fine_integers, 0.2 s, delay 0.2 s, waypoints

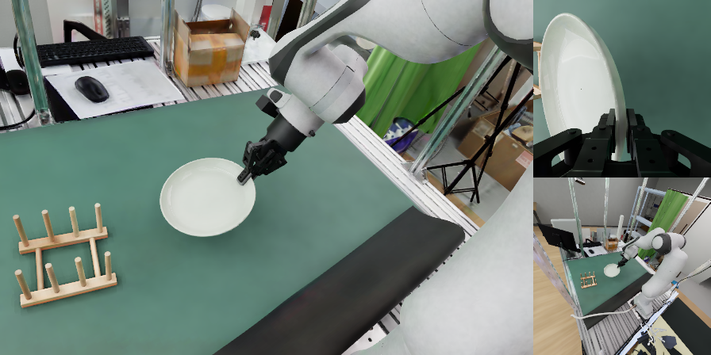R 463 7 132, 1 56 -83, -4 -83 -56, 9. Camera 34 414 718, 49 -53 -69, -55 -80 23
46255,671,13169,-25511,556,64,859

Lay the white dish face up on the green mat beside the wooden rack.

48604,-320,8169,-23943,-234,86,8
